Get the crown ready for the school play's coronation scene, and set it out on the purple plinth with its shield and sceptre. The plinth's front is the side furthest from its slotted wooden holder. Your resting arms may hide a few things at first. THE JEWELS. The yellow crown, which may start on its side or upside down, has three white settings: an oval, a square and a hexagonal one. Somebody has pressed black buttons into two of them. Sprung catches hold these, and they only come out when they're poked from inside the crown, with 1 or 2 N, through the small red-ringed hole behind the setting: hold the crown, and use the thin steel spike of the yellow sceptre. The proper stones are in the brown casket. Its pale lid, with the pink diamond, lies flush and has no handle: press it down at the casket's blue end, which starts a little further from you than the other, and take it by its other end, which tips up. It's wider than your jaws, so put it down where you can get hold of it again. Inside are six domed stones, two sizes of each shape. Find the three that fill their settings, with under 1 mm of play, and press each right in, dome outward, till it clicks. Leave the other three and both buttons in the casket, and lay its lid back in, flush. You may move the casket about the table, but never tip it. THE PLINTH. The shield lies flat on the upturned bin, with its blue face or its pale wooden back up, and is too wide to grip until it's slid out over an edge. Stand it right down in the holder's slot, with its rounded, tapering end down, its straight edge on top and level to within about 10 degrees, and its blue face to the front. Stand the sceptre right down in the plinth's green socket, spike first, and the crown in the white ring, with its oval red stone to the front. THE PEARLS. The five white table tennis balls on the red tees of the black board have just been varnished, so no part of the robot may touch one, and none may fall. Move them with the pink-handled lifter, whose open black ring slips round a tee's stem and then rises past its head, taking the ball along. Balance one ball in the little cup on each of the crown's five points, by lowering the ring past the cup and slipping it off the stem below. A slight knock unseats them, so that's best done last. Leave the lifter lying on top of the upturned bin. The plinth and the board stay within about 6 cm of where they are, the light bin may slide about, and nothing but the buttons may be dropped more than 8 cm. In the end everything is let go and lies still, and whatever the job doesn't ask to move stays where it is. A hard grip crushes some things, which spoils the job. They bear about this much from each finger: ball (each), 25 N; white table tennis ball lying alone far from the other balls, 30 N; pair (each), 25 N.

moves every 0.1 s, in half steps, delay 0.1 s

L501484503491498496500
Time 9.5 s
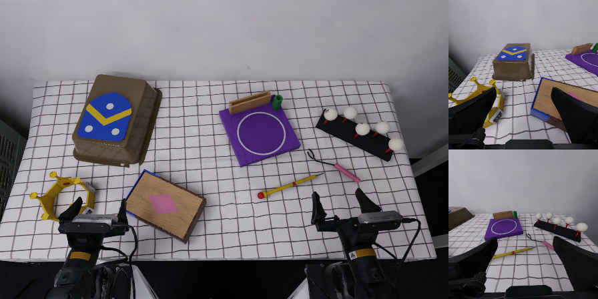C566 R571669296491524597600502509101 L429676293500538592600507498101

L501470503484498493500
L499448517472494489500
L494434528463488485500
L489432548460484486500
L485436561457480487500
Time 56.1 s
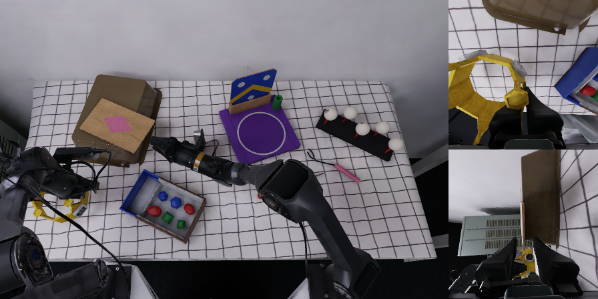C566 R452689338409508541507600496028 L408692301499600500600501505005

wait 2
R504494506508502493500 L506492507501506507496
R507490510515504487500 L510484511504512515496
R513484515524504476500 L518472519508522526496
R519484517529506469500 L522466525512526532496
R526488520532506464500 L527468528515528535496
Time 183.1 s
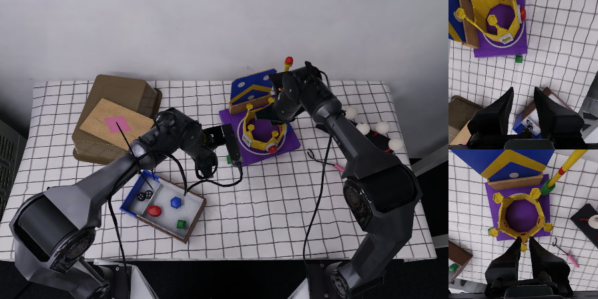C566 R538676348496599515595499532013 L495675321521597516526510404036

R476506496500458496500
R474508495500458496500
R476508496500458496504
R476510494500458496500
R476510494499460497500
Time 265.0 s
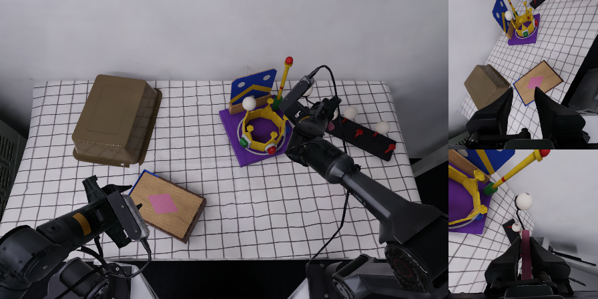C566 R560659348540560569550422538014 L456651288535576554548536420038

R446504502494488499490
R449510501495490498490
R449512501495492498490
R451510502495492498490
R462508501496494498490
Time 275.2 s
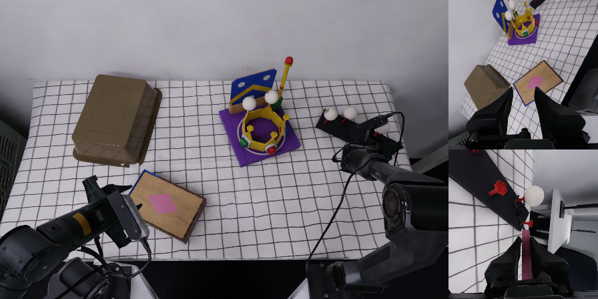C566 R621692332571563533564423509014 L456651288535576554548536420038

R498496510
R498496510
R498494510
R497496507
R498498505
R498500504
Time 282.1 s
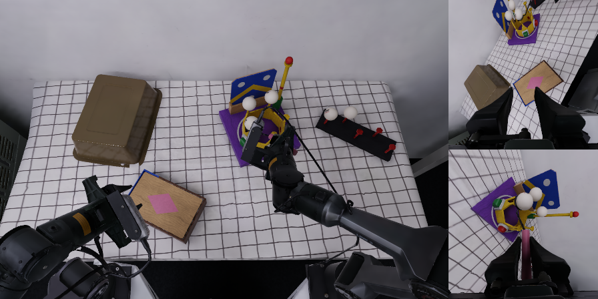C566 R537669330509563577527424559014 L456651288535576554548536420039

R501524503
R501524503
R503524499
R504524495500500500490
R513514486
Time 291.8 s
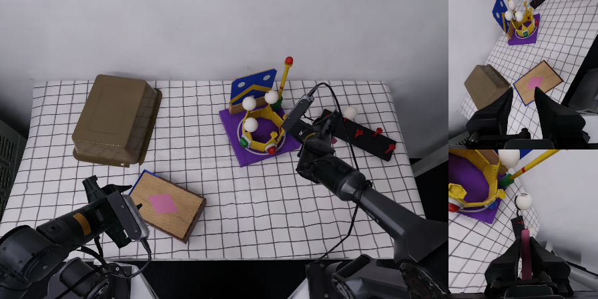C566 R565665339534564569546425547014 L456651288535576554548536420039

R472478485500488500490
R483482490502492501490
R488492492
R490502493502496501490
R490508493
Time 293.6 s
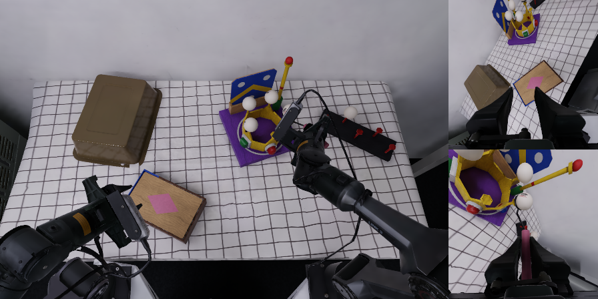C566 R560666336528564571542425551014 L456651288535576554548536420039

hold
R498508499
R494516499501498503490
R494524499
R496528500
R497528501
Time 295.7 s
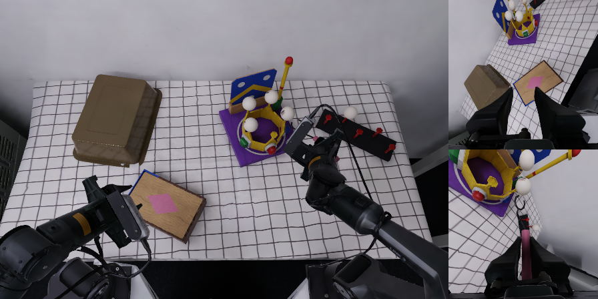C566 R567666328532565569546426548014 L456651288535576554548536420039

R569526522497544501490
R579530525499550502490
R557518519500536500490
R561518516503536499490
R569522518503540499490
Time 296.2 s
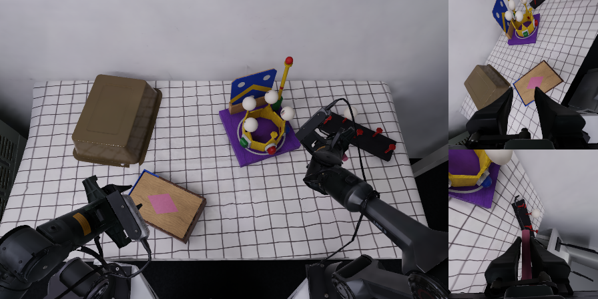C566 R578672331546566559557427537014 L456651288535576554548536420039

R560516514503536499490
R564518509502538496490
R573522509502540496490
R563518506502534496490
R556522508503530497490
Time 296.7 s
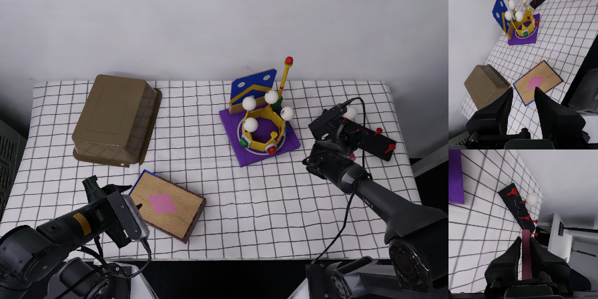C566 R590678333560566545564427522014 L456651288535576554548536420039

R550528507503526497490
R539520507503520497490
R525522509502512496490
R512526512502506496490
R509530513
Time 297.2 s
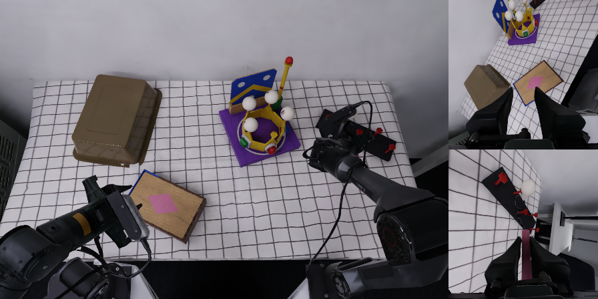C566 R596685335565565540565425514014 L456651288535576554548536420039

R508522510
R507518508
R509518504
R510518502
R510520502
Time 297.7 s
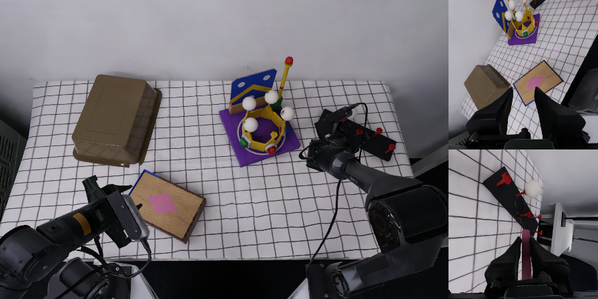C566 R596689337565564540565425514014 L456651288535576554548536420039

R510520502
R511520500
R509516500
R510510498
R511504496
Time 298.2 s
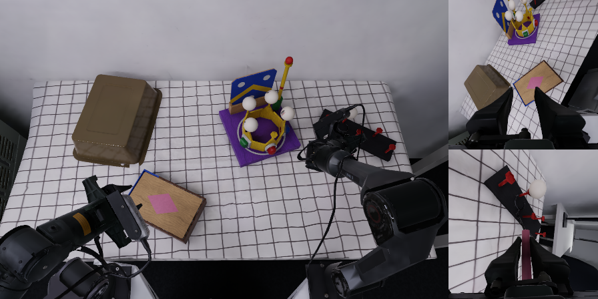C566 R596692338565564540565425514014 L456651288535576554548536420039

R511502496
R509502495
R509502495
R509502495
R506502496
R503500497
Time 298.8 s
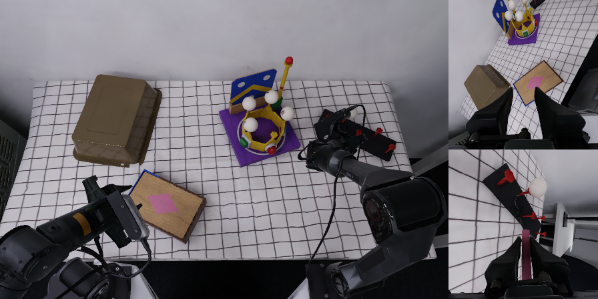C566 R596692337566564539565425514014 L456651288535576554548536420039

hold
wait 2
R507498510
R511500520503502499490
R511498529
R507494534
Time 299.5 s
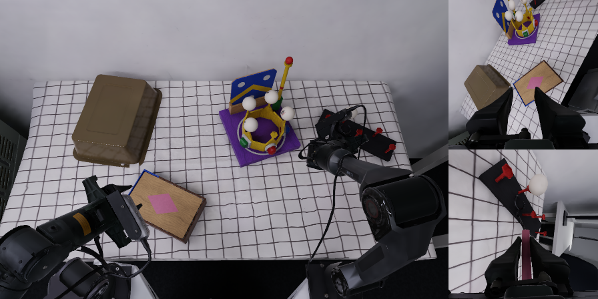C566 R599693339567564538565425513014 L456651288535576554548536420039

R502492534
R497494525
R498494523
R498494523
R499494526
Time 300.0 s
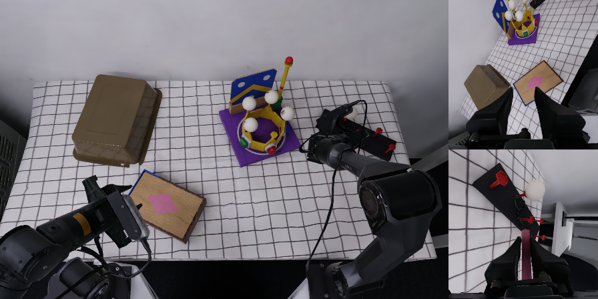C566 R599693342567563538564424512014 L456651288535576554548536420039

R498494528
R499494522
R497496516
R494498513
R492498512
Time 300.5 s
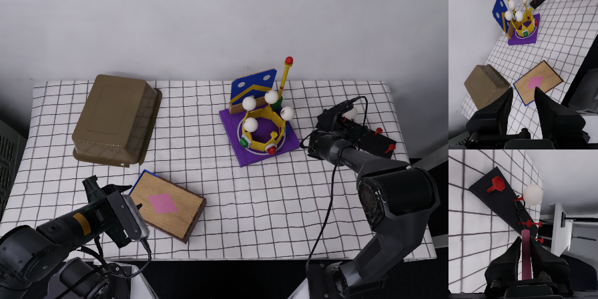C566 R600692344568563538564424512014 L456651288535576554548536420039

R492496512
R492496512
R494498508
R496500505
hold
hold
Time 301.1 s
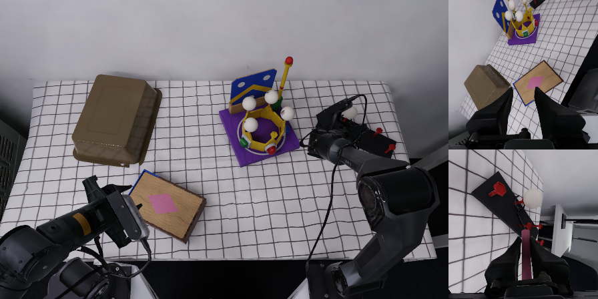C566 R599692345567563539565425512014 L456651288535576554548536420039

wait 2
R500490500
R500480500
R500470500
R500462500
R503456499
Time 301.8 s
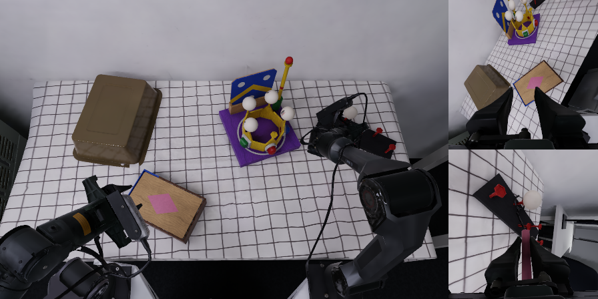C566 R598689346565565539565426513014 L456651288535576554548536420039

R504454495
R500438496
R494422499503500497490
R467404505511488500490
R443394509516478503490
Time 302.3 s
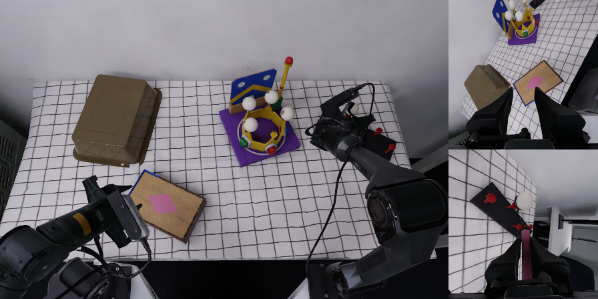C566 R596676347564563544565425513014 L456651288535576554548536420039

R418394507520468505490
R407396502520462505490
R400410488515458505490
R398422478512454503490
R403444467506454501490
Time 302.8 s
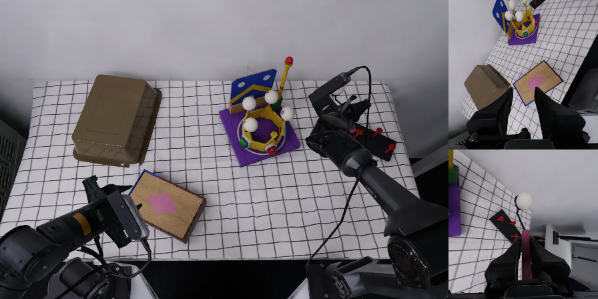C566 R579657347549559564564426519014 L456651288535576554548536420039

R413464459503454499490
R435480464499464497490
R438490459497464497490
R435496451496462494490
R448500459497468497490
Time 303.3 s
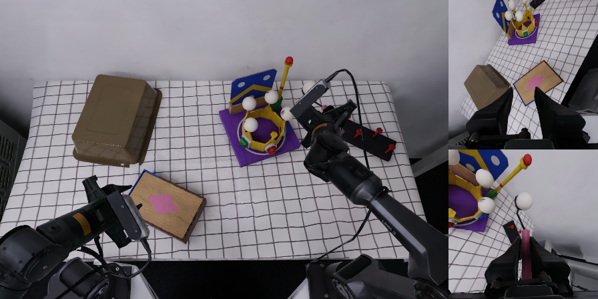C566 R564651339531558575555425536014 L456651288535576554548536420039

R452514456494468493490
R451526449491464491490
R461524456493470492490
R468530459493474492490
R476534465493478492490
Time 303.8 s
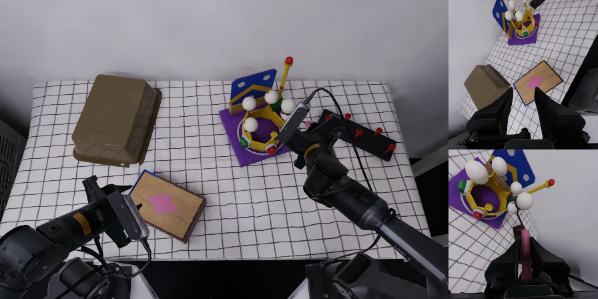C566 R556655330518561577542424550014 L456651288535576554548536420039

R478536466493480492490
R483530470493482492490
R488520479495486496490
R491518487497492497490
R493520490498494499490
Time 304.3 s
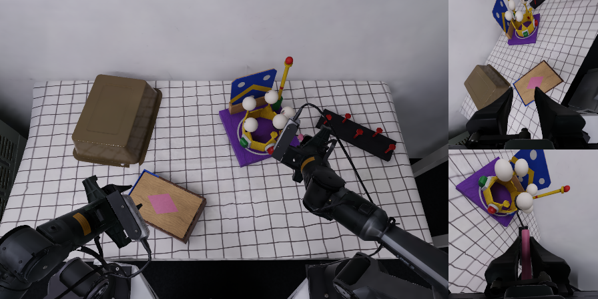C566 R554660326514564576533425557014 L456651288535576554548536420039

R493522490
R494522493
R495520496
R495522498501496498490
R495520498
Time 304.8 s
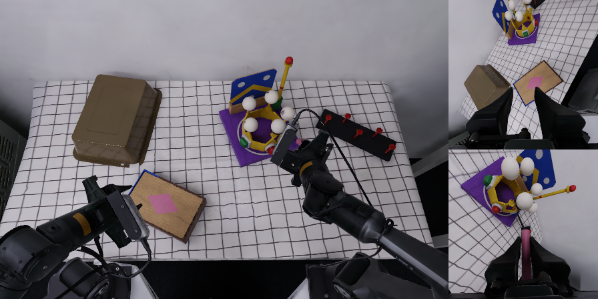C566 R553664324513564575533425558014 L456651288535576554548536420039

R495514498
R495510498
R496508498
R496508498
R496508498
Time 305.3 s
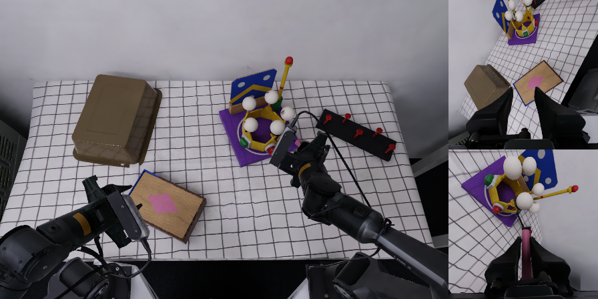C566 R553665324513564576532425558014 L456651288535576554548536420039

R496506498
R498504499
hold
hold
hold
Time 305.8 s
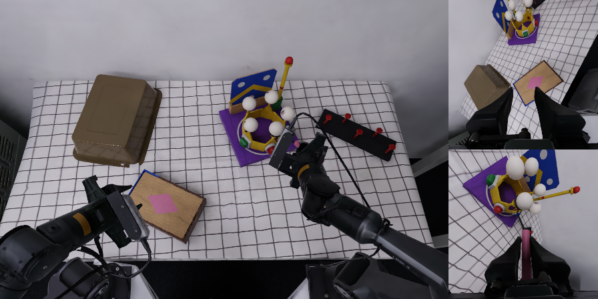C566 R553666324513564576531425558014 L456651288535576554548536420039

hold
R503510499 L517500501501508498500
R503518499499500502490 L535500500499516497500
R502524501 L563496502498530495500
R501526503 L582494502499538493500
R501516503 L565490503501530492500
R504516502 L569486503502530490500
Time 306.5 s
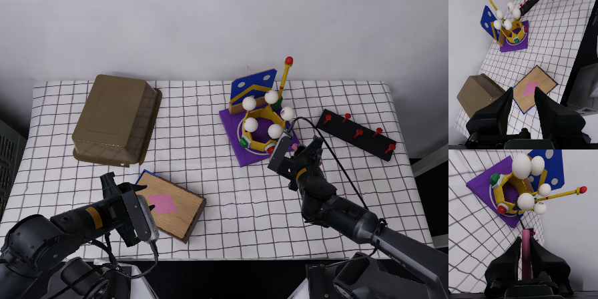C566 R552670324511565575531426559014 L466651288546577545533533411039

R505516502 L578484502503534488500
R504514502 L566486504505528489500
R504514500 L573486504506530487500
R508516497 L581484506504532486500
R506514496 L572484506506528487500
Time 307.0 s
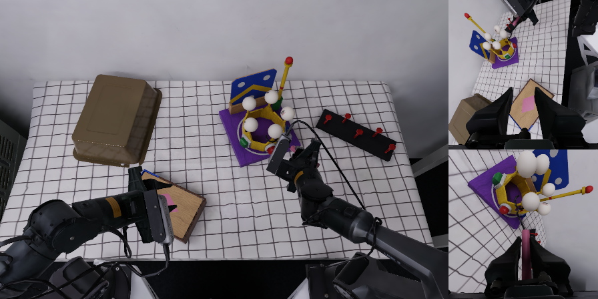C566 R552673324511565576531426559014 L479650289558573536517532407039

R512508488 L567484506506524487500
R519502478 L567486506506524487500
R524494471 L550488507505516489500
R527486468 L529490504505510494500
R528472473 L513492501
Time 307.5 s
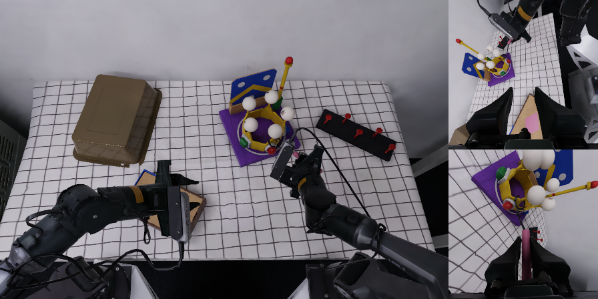C566 R555674320510565576532426559014 L489650290566570528506533406039

R529462476 L506492501
R526450477499502497490 L506492501
R521440479 L506492501
R500460476496494505490 L506494501
R483490470494488508490 L504496502
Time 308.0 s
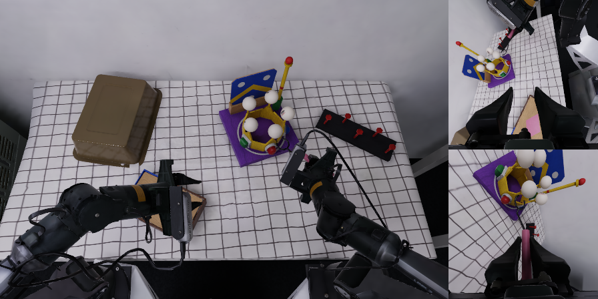C566 R558666315509565575530426560014 L490649290567569529505534406039

R457512463493480516490
R439522459491474520490
R449518468492478518490
R442508469493478521490
R432502467494476524490
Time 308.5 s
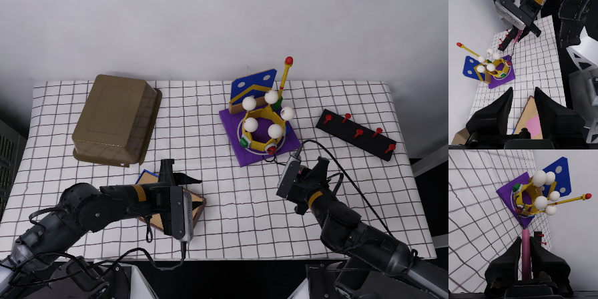C566 R549670309493569572529432568014 L490649290567569529505534406039

R433500468496476523490
R430492466496476524490
R426486464494476528490
R430484466494478528490
R425474466496478529490
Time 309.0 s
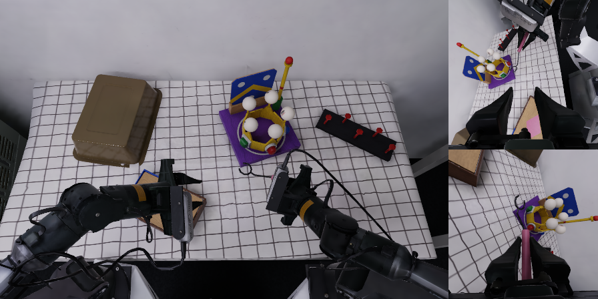C566 R535670302470569566526440575014 L490649290567569529505534406039

R421466466496478529490
R423460467495478531490
R420450468495480531490
R419446470495480531490
R419442470498480530490
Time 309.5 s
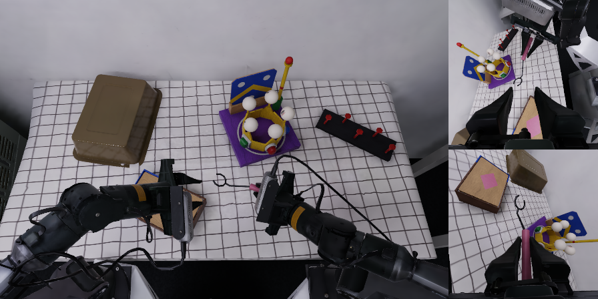C566 R519662295447562557525447581014 L490649290567569529505534406039

R439454479498484523490
R443454481497486521490
R443450481497486521490
R455458484499490517490
R471468491501494513490 L513514506
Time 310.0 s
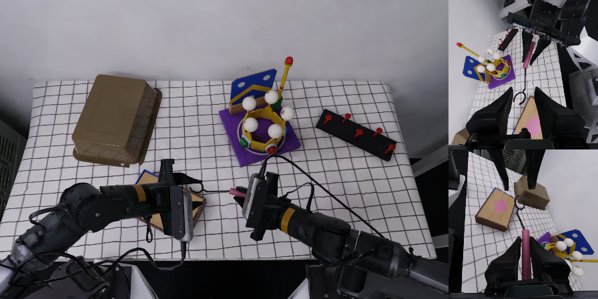C566 R509657291436557551523451584014 L490649290567569529505534406039

R486480498501498507490 L525524509
R491484500 L523524508
R491484500 L521528507
R493484501 L517530506
R495488502 L516524503
